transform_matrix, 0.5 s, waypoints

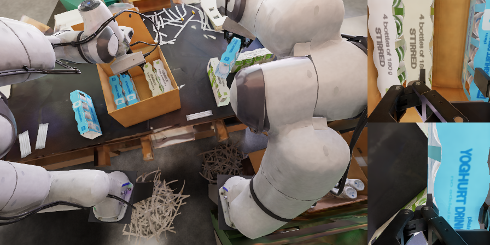R 656 -270 238, -2 2 -100, 44 90 1, 55. L 541 214 192, 8 -9 -99, -44 89 -11, 67. Camera 43 -70 825, 35 5 -94, 4 -100 -4
right matrix: -0.896 0.444 -0.018 0.656 0.443 0.896 0.015 -0.270 0.023 0.005 -1.000 0.238; gripper: 0.055
left matrix: -0.895 -0.440 0.079 0.541 -0.446 0.891 -0.085 0.214 -0.033 -0.112 -0.993 0.192; gripper: 0.067

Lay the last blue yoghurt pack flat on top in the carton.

right matrix: -0.976 0.216 -0.003 0.646 0.216 0.976 0.003 -0.210 0.004 0.002 -1.000 0.271; gripper: 0.015
left matrix: -0.907 -0.418 0.051 0.489 -0.421 0.900 -0.112 0.282 0.001 -0.123 -0.992 0.227
